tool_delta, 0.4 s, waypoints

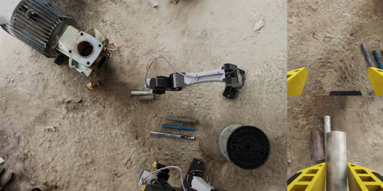R 55 1283 165, -46 89 2, 3 -1 100, 30. L 32 1093 -282, -43 88 20, 45 1 89, 94. Camera 1404, 0 100 9, 100 0 0

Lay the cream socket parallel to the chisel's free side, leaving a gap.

R367437416499509508470 L500500500
